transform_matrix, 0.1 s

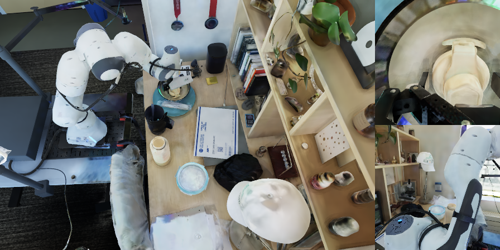R 470 246 34, 0 0 -100, -92 -40 0, 83. Camera 474 -630 1266, 4 45 -89, 100 -9 0
matrix: 0.398 -0.918 -0.005 0.470 -0.918 -0.398 0.003 0.246 -0.005 0.003 -1.000 0.034; gripper: 0.083

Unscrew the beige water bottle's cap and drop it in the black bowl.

matrix: 0.399 -0.917 -0.006 0.469 -0.917 -0.399 0.003 0.245 -0.005 0.004 -1.000 0.044; gripper: 0.084
